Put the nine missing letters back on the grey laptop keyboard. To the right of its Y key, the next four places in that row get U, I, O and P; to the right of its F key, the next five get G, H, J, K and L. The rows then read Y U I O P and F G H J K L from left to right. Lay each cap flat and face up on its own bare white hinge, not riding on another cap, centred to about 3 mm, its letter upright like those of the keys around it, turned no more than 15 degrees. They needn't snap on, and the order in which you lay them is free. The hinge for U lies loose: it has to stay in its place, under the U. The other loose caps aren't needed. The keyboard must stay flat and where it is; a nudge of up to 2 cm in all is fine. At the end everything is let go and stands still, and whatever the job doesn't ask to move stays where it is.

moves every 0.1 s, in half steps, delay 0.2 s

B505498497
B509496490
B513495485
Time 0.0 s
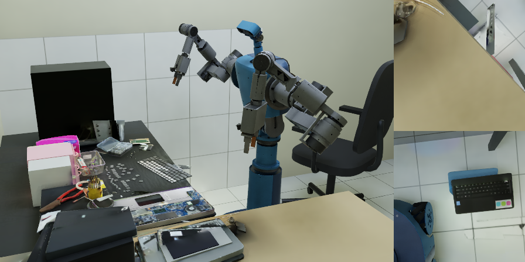C520 R467643827467593482475509596068 L542643594491599496542507590068 E500547

B516493482
B517493480
B517492480
B518492480
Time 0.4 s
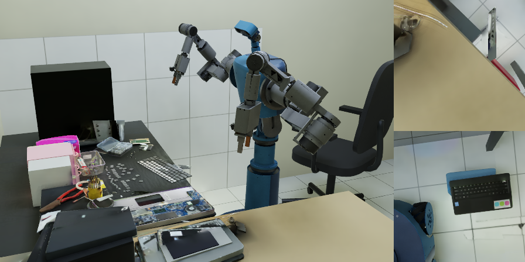C520 R466643830467593483477509597068 L535643595491600496544507589068 E500547

B517492480
B517492480
B517492480
B517493480
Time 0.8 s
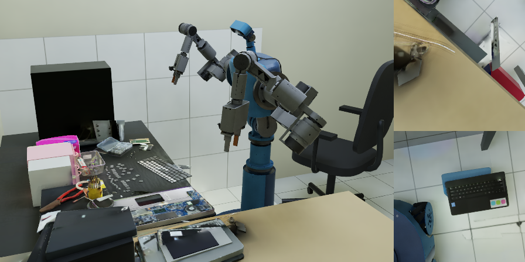C520 R464643835466593484481509598068 L524643598491600497548507588068 E500547

B517493481
B517493481
B517492481
B517492480
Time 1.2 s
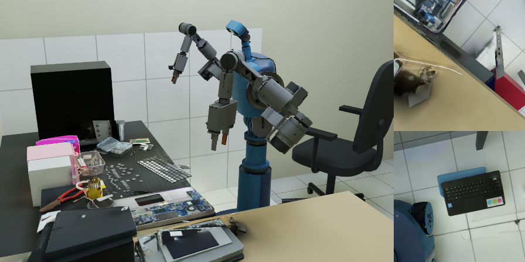C520 R463643840466593486485509598068 L514643600490600497551507586068 E500547

B518492480
B518492480
B518493480
B517493480
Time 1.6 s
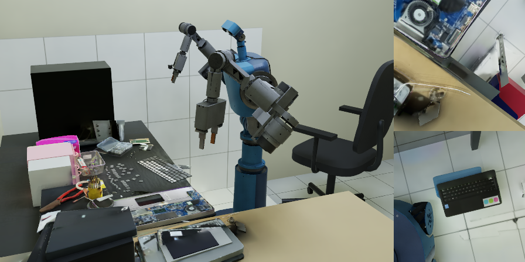C520 R462643845465593487489509599068 L504643604490600498554507584068 E500547

B517493480
B517492480
B517492481
B517492481
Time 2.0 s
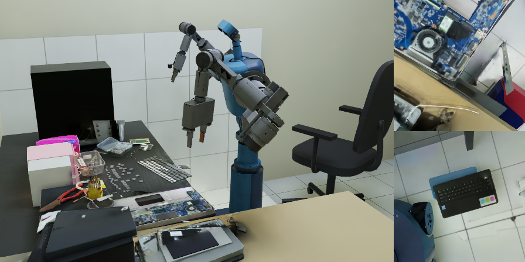C520 R462643849465593489492509599068 L494643607490600498558507581068 E500547

B517492480
B517493480
B517493480
B517493480
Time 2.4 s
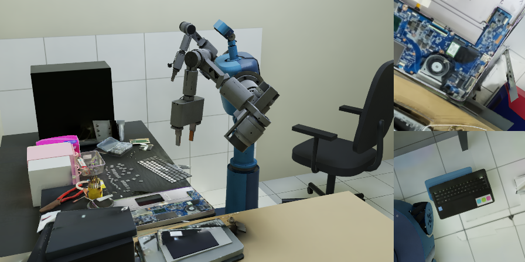C520 R461643854464593490496509599068 L484643611490600498561507579068 E500547

B518493480
B517492480
B518492480
B517492480
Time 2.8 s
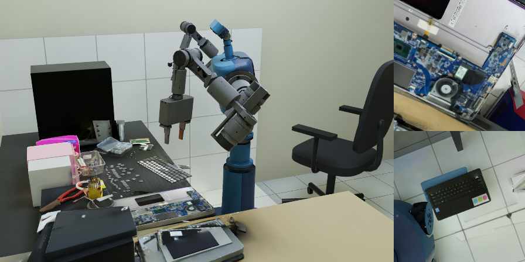C520 R461643859464593491500509600068 L474643615490600499564507577068 E500547

B517493480
B513495486
B508497492
hold
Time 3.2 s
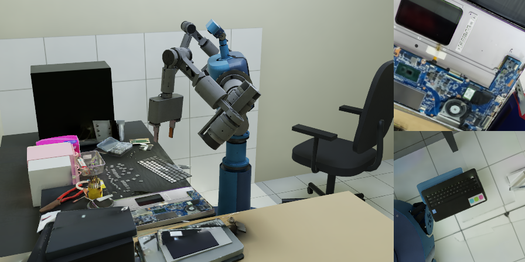C520 R461643864464593493504509599068 L464643620490600499567507574068 E500547

hold
hold
hold
L498500500
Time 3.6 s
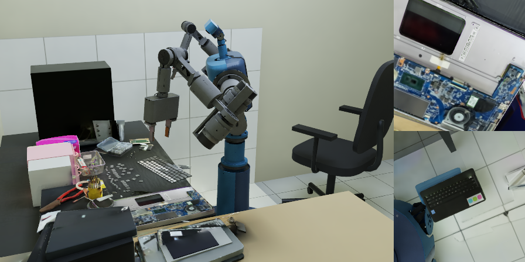C520 R461643866463593493505509599068 L461643621490600499568507573068 E500547

L494498502500494500500
L488496506498488502500
L482494510496486502500
L478492512496482502500
L474490516496476502500
L468488520496472504500
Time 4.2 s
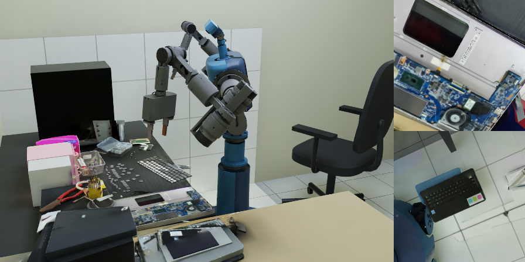C520 R461643866463593493505509599068 L459641623489599497560509579068 E500547

L464488524496470506500
L462488530496468506500
L460490534496466508500
L458490538496466510500
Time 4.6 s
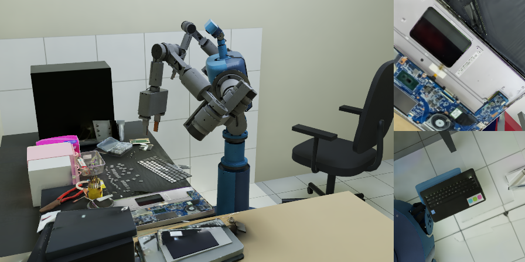C520 R461643866463593493505509599068 L452639627487599491540513591068 E500547

L458492544496464510500
L458494550498462510500
L458494554498464512500
L460496558500464514500
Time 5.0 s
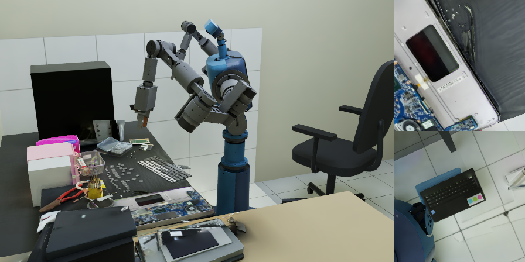C520 R461643866463593493505509599068 L443637636484597485512517598068 E500547

L462498560500464514500
L465500562500466514500
L469504564502468514500
L471506564504468514500
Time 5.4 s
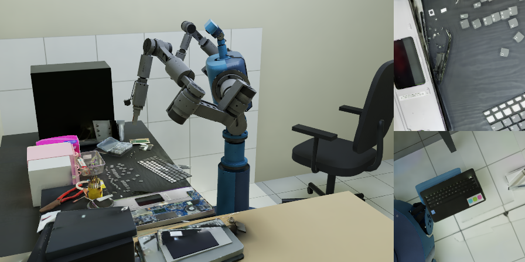C520 R461643866463593493505509599068 L434636647479596479481517597068 E500547

L475506564504470514500
L479506562504474514500
L484508558504476512500
L488508554504478512500
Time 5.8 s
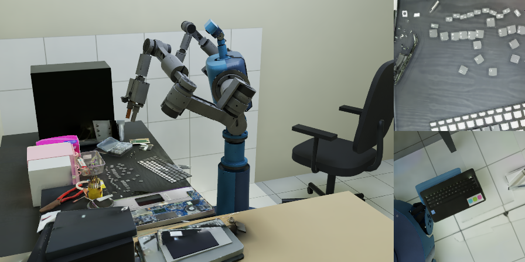C520 R461643866463593493505509599068 L429637661474594476456511589068 E500547

L490508548504482510500
L492508542504484508500
L494506534504488508500
L496504524502492506500
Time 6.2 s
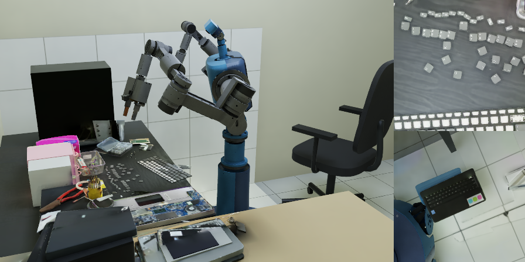C520 R461643866463593493505509599068 L426639671470592475442504581068 E500547

L498504514
L500502506
hold
hold
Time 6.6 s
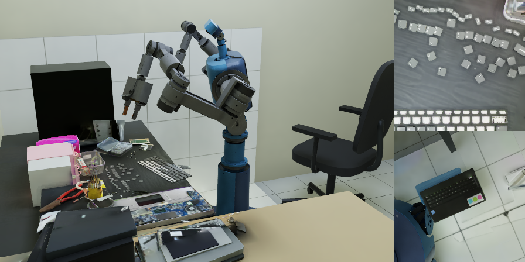C520 R461643866463593493505509599068 L425640676469591474437501578068 E500547

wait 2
L496514498504500496500
L488550488508504488500
L482594474514510478500
L482630462520510470500
L490652450522508468500
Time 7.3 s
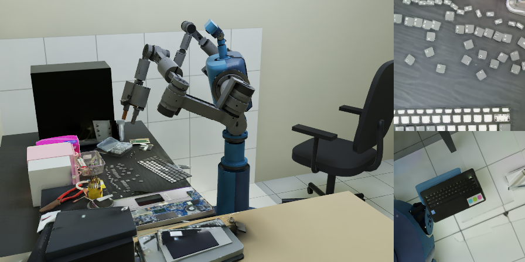C520 R461643866463593493505509599068 L424647674474594479440501580068 E500547

L503660440520508472500
L513650436518506476500
L518618446512502482500
L516574464506500490500
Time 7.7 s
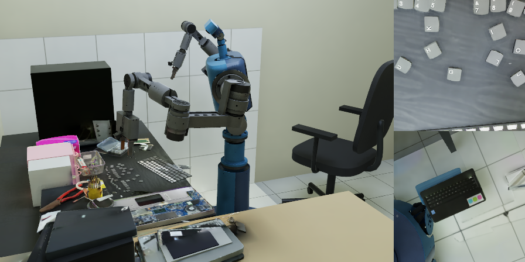C520 R461643866463593493505509599068 L423679664494600495447501585068 E500547

L508528486
L502506496
hold
hold
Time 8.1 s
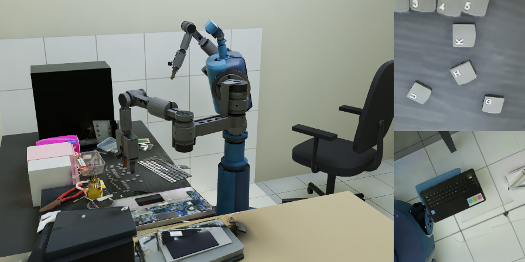C520 R461643866463593493505509599068 L425692658500600500447500585068 E500547

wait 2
L498512500500500500460
L498524500502500500460
L500528502502500500480
L500526500500500500492
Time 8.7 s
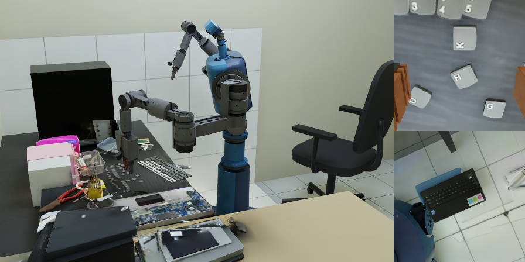C520 R461643866463593493505509599068 L425694658500600500447500585038 E500547

L500526500
L498528502
L498528502
L500520500
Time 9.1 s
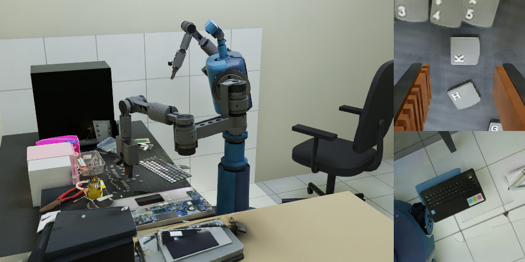C520 R461643866463593493505509599068 L425699657500600500447500585026 E500547

L500514500
L500514500
L500510500
L500506500
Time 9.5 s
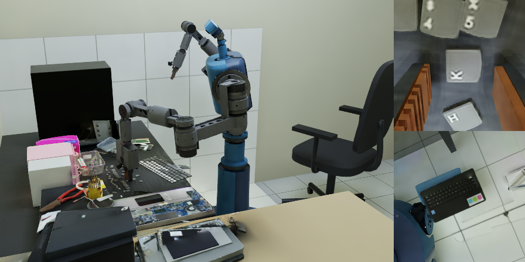C520 R461643866463593493505509599068 L425703658500600500447500585026 E500547

L500504500500500500484
L500502500500500500484
L500498500500500500494
L502496500
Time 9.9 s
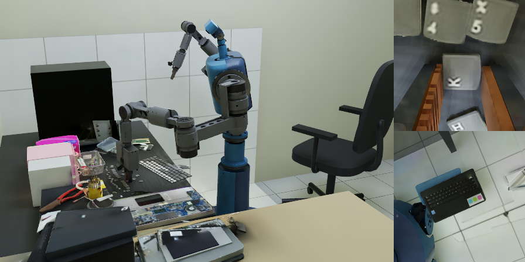C520 R461643866463593493505509599068 L425704657500600500447500585015 E500547

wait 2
L500490500500500500506
L500478500
L506484508500512500500
L514496516500526500500
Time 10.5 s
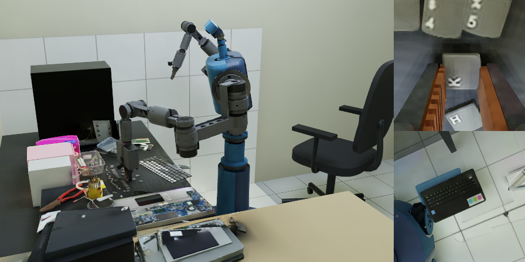C520 R461643866463593493505509599068 L425703657500600500447500585013 E500547

L516500520500530500500
L516500520500528500500
L516500520500528500500
L516500520500528498500
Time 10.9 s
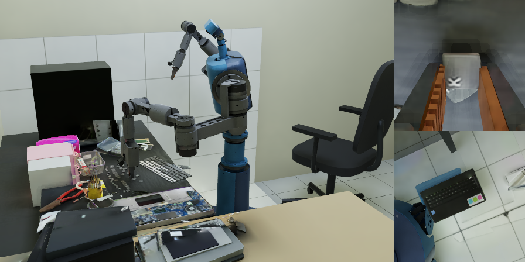C520 R461643866463593493505509599068 L428701661500600500463500593013 E500547

L516500518500528498500
L516500520500530500500
L516500520500528500500
L516500520500528500500
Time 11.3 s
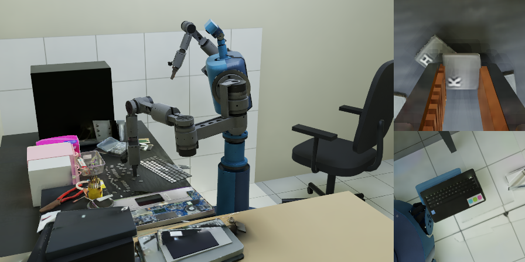C520 R461643866463593493505509599068 L431701665501600500484500599013 E500547

L516500518500530500500
L516500520500530500500
L516500520500528500500
L518500520500528500500
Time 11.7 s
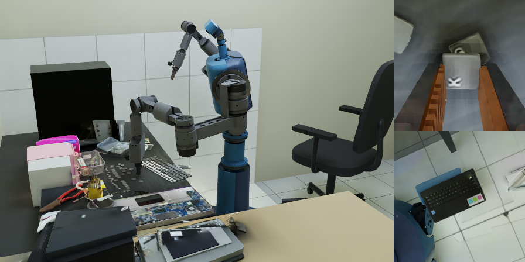C520 R461643866463593493505509599068 L434701669501600500506500600013 E500547

L516500520500528500500
L516500520500530500500
L516500518500530500500
L516500518500528500500
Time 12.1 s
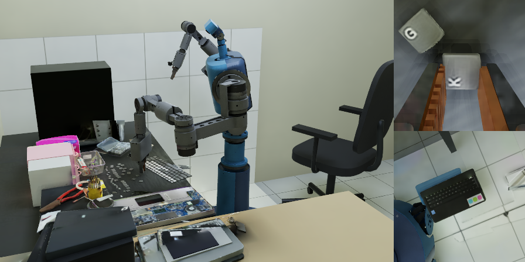C520 R461643866463593493505509599068 L438701673501600500528500596013 E500547

L516500520500528500500
L516500520500528500500
L526486530500528500500
L534470540500528500500
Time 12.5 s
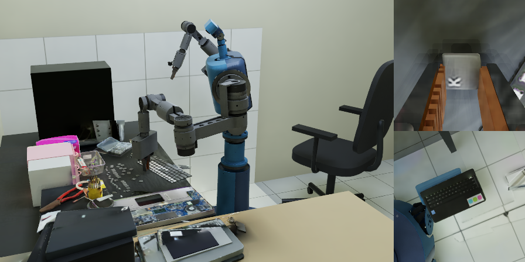C520 R461643866463593493505509599068 L441701677500600500548500588013 E500547

L542460550500530500500
L545454558500530500500
L542460552500530500500
L536466542500530500500
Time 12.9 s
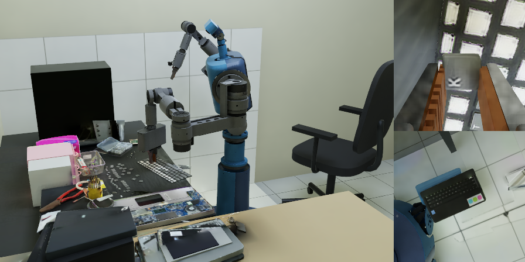C520 R461643866463593493505509599068 L449694686500600500566500575013 E500547

L520482524500518500500
L506496506
hold
hold
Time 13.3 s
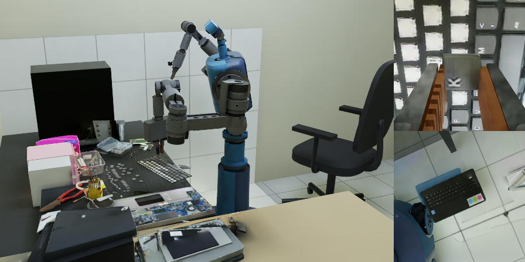C520 R461643866463593493505509599068 L455689694500600500577500563013 E500547

L498512502
L498524502
L498528502
L498526502
L498526502
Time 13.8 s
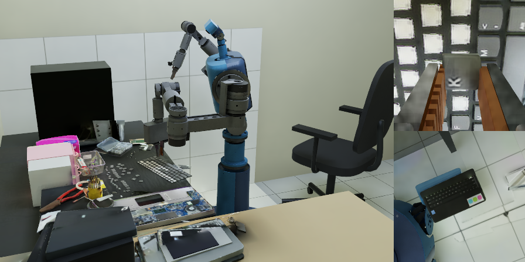C520 R461643866463593493505509599068 L455691693500600500577500563013 E500547

L498528502
L500528502
L500528500
L500522500
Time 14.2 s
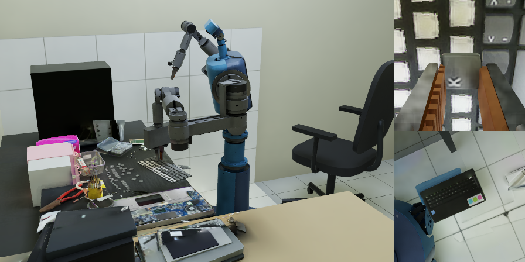C520 R461643866463593493505509599068 L455697694500600500577500563013 E500547

L500518500
L500518502
L500512502
L500508500
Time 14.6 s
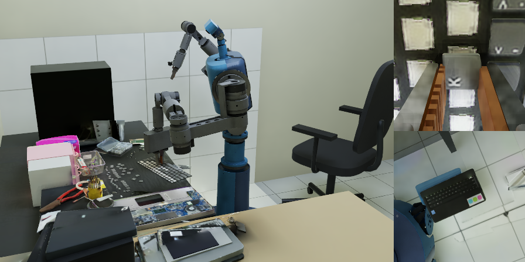C520 R461643866463593493505509599068 L455702694500600500577500563013 E500547

L500504500500500500514
L500500500500500500511
L500488500
L500478500
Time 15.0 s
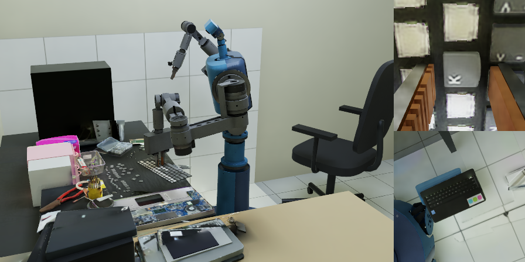C520 R461643866463593493505509599068 L455703694501600500577500563024 E500547

L492486492500502500500
L484496484500506500500
L480500480500508500500
L480500480500506500500
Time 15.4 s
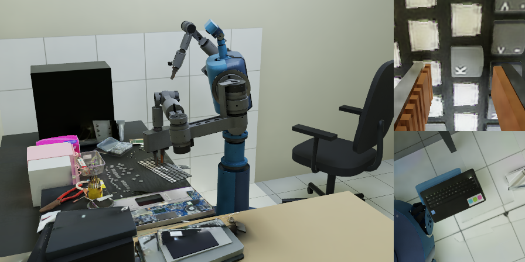C520 R461643866463593493505509599068 L454701693500600500579500562025 E500547

L482500480500506500500
L482500480500508500500
L482500480500506500500
L482498480500506500500
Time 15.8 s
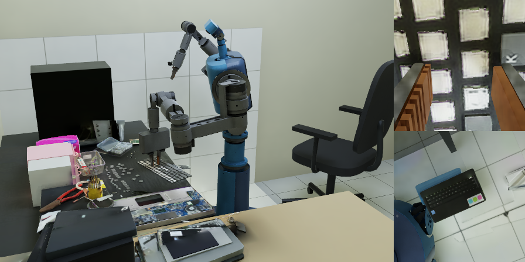C520 R461643866463593493505509599068 L450701688500600499582500557025 E500547

L482498480500508500500
L482500480500506500500
L482500480500506500500
L480500480500508500500
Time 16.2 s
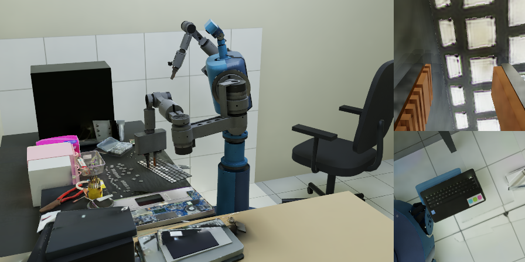C520 R461643866463593493505509599068 L446700684500600499585500552025 E500547

L476488476500506500500
L472476470500506500500
L466468462502506500500
L460464458502506500500
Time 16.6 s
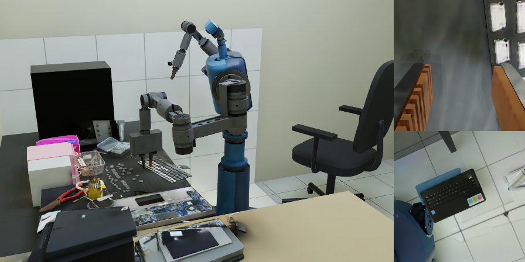C520 R461643866463593493505509599068 L441699679500600500588500548025 E500547

L464468462500506500500
L470472468500506500500
L484486482
L498498496
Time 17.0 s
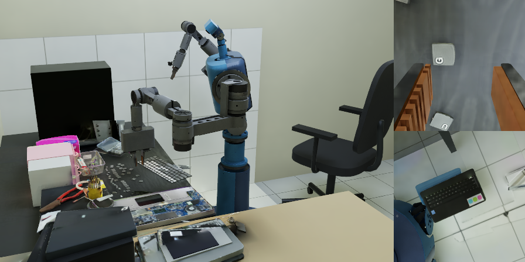C520 R461643866463593493505509599068 L434692671500600500590500543025 E500547

hold
hold
hold
L498512500
